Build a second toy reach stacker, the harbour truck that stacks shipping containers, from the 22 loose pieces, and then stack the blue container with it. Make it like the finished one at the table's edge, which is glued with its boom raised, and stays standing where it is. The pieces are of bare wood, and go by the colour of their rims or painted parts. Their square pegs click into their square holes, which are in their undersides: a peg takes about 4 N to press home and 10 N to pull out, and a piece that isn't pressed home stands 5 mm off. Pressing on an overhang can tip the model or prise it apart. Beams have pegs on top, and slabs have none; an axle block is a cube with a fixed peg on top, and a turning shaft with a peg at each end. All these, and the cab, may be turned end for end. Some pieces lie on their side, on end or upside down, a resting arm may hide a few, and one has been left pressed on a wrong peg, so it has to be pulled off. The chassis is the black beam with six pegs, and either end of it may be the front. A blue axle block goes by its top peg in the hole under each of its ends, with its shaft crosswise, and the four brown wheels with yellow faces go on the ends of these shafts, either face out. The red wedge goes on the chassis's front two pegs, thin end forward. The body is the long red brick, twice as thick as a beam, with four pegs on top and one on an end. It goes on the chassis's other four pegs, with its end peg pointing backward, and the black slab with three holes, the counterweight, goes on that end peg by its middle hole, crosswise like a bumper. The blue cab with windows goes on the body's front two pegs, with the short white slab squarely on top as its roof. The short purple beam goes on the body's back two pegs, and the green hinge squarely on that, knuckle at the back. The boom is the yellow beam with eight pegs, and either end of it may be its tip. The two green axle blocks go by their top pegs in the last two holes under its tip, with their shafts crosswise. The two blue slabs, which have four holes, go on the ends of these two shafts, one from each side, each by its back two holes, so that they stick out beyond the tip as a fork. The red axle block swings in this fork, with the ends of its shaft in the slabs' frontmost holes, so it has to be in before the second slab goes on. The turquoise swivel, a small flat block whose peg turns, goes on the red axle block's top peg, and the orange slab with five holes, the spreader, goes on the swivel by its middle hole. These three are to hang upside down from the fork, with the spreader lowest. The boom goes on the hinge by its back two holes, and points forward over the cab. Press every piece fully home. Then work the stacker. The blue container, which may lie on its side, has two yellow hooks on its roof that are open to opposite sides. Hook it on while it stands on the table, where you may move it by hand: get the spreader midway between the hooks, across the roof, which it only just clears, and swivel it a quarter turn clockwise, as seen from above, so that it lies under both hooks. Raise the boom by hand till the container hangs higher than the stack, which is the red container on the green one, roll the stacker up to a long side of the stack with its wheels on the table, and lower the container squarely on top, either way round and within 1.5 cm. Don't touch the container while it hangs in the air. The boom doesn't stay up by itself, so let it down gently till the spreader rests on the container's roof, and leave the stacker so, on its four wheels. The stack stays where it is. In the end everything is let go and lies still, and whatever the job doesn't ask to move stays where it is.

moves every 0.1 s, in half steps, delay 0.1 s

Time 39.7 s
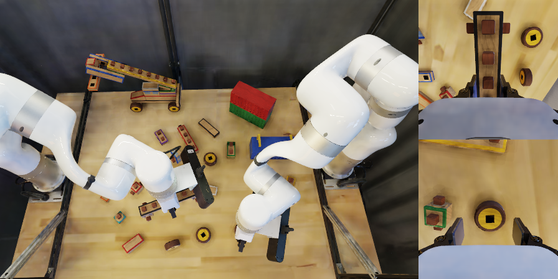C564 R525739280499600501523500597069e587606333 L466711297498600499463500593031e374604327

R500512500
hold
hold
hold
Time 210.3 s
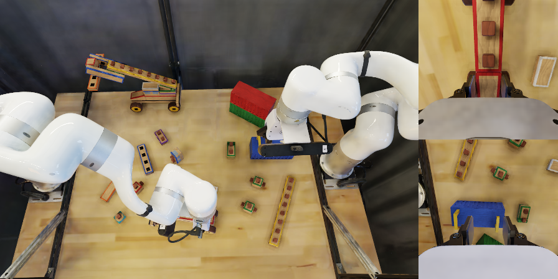C564 R549691338500600501600500505043e654612325 L492732288498600500487500401041e400622318

L503478501
L503466501
L499448510502512496505
L492438521506524494505
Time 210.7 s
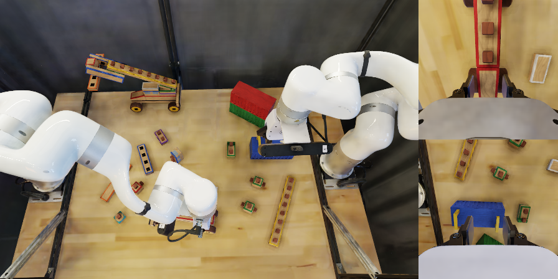C564 R549691338500600501600500505043e654612325 L492727288499600501485501401045e398620318

L480456549513550487500
L470482571520574483500
L451500582529578490500
L451500582532580491500
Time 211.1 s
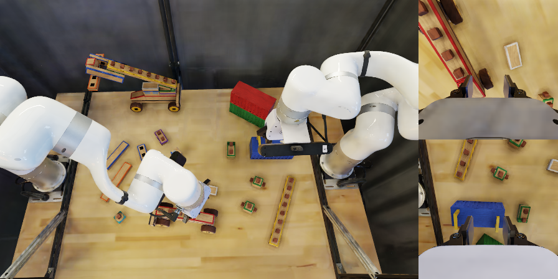C564 R549691338500600501600500505043e654612325 L488720300512599511443516419048e388611321

L452500584534580494500
L450502588540578497500
L453502586542578501500
L453502586544574504500
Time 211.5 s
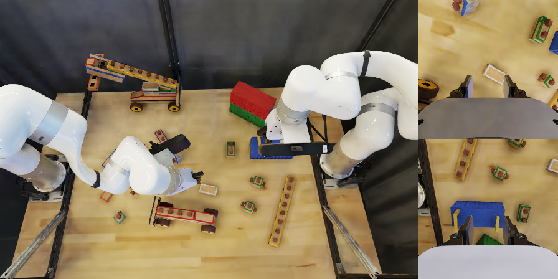C564 R549691338500600501600500505043e654612325 L480720317529592526409535477048e376604324

L455500589550570505500
L454502588552570509500
L456502587554568512500
L456502587557564513500
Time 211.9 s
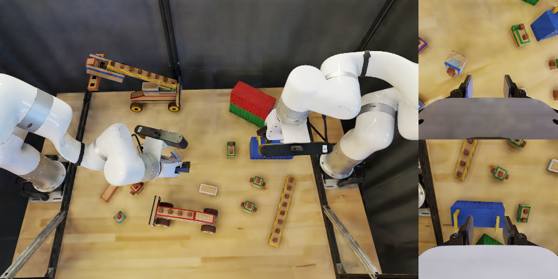C564 R549691338500600501600500505043e654612325 L471720335544581540414525544048e368601327

L465514567544548511500
L472530551533530508500
L485532525517516506500
L492530507
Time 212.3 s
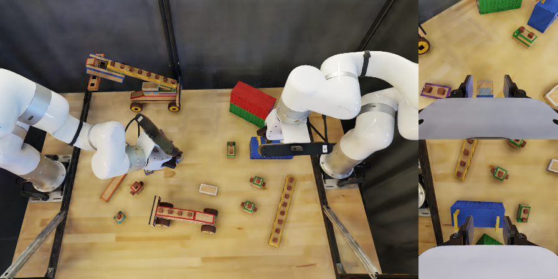C564 R549691338500600501600500505043e654612325 L465724347553570547433501574048e366601328

L499514503
L499504503
hold
hold
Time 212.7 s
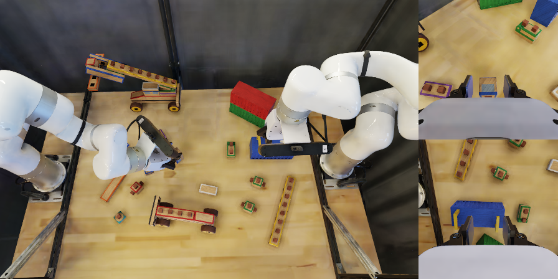C564 R549691338500600501600500505043e654612325 L465726348553571547434500575048e369602328

L501514502
L501530502
L498546501
L499554498
L499552498
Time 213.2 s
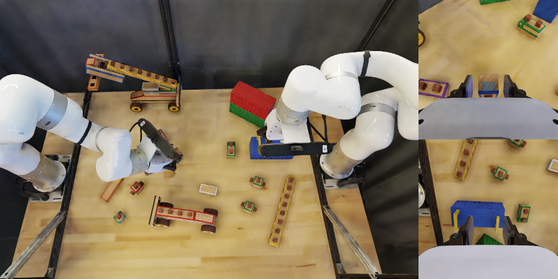C564 R549691338500600501600500505043e654612325 L465731348553570547433500575048e373603328

L499546498
L499532498
L499520498
L502508499502500499470
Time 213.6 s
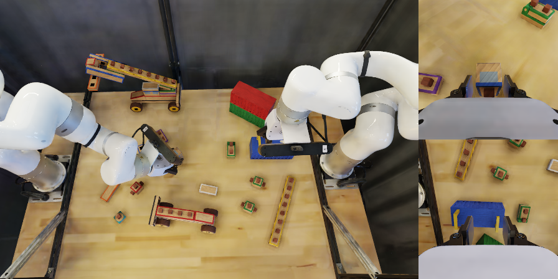C564 R549691338500600501600500505043e654612325 L465741348553571547433500575048e381607328

L500502500502500499470
L500502496500500500479
L501502497500500500488
L501500497500502500488
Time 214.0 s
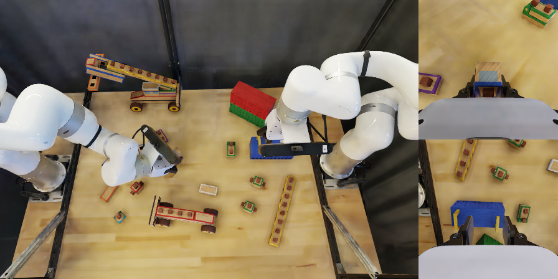C564 R549691338500600501600500505043e654612325 L465741348553570548433500574031e382607327

L499500498498502501488
hold
hold
hold
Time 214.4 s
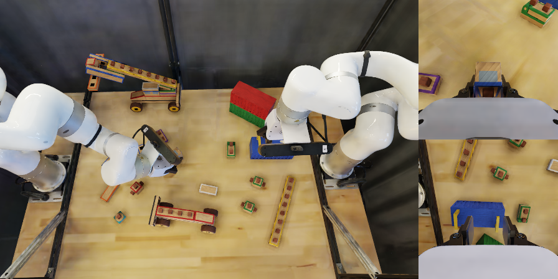C564 R549691338500600501600500505043e654612325 L465741348553571547434500575031e381607327

hold
L500492500
L500482500
L502454496507510503490
L503430493512520509490
L508422486523544519490
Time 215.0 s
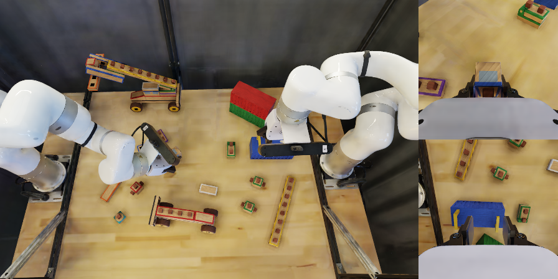C564 R549691338500600501600500505043e654612325 L464736347553571547439494579031e376605328

L511426479533564529490
L510430478536568530490
L510430478538572529490
L510430478540572525490
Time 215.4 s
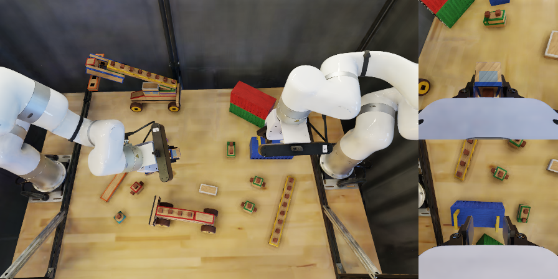C564 R549691338500600501600500505043e654612325 L466722342557573538489461591031e363600329

L510430478542574524490
L511446468543574521490
L513456460545578520490
L515476447546576519490
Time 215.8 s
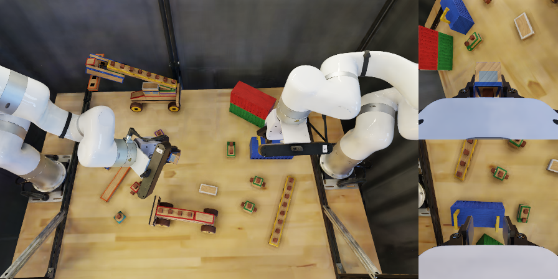C564 R549691338500600501600500505043e654612325 L468710336562574527548437561031e354599329

L519492438547574516490
L518500429546578515490
L517498431547578512490
L518498433550576510490
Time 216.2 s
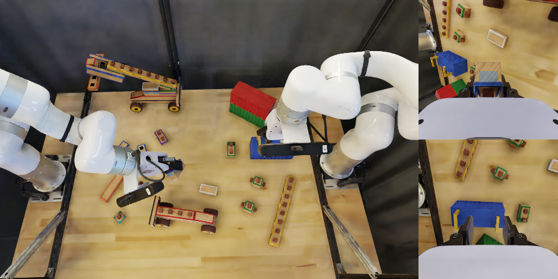C564 R549691338500600501600500505043e654612325 L471708323566574516575434497031e356599328

L518498429551576507490
L518500429550576505490
L519500430550578503490
L519498430551578500490
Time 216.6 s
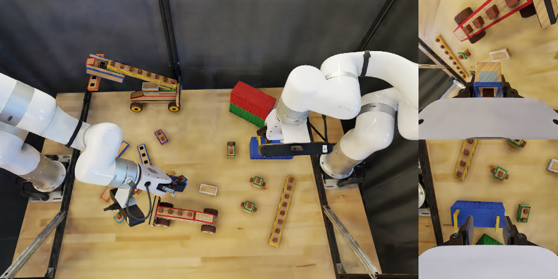C564 R549691338500600501600500505043e654612325 L474708308568573505555454431031e360600327

L519498430552576497490
L518502433548570495490
L519506438545566494490
L514524457530544496490
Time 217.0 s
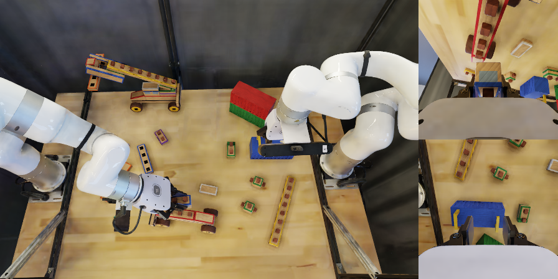C564 R549691338500600501600500505043e654612325 L478709294570572494503489401031e366601325

L508542474514522496490
L502540487506512499490
L500528493
L502512496
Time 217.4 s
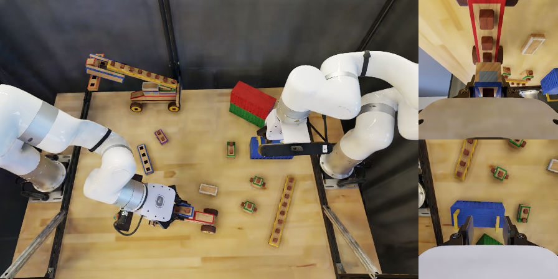C564 R549691338500600501600500505043e654612325 L479716290570571491487500401031e373603323

L500502496
hold
hold
L502500499
hold
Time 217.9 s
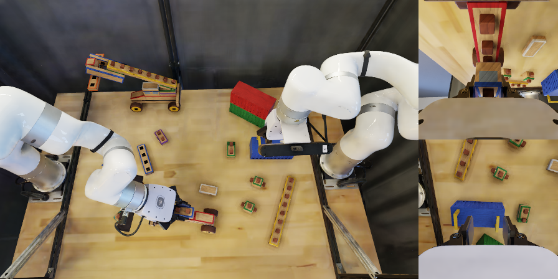C564 R549691338500600501600500505043e654612325 L479717290570571490487500401031e374604323

L502504499
L502506499
L500508500
L498508501
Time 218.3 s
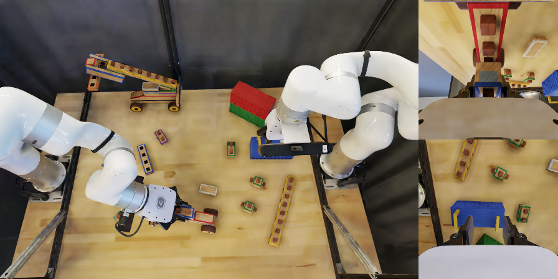C564 R549691338500600501600500505043e654612325 L479718289570571490487500401031e375604323

L500506500
hold
hold
hold
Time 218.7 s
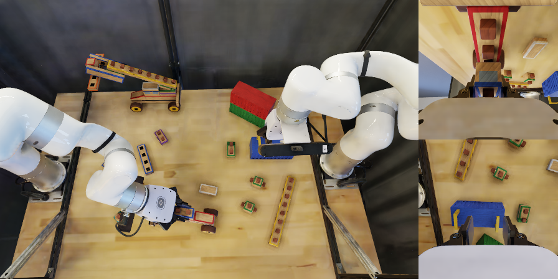C564 R549691338500600501600500505043e654612325 L479719289570571490487500401031e375604323

hold
L498506501503500501490
L498512501
L496514500
L496512500
L494512501
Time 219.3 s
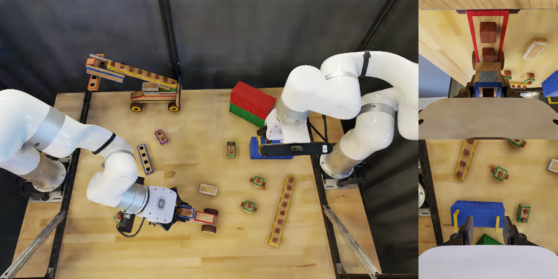C564 R549691338500600501600500505043e654612325 L480720289570571491487501401031e376604323

L493512500
L493512500
L491512501500500504490
L494510501
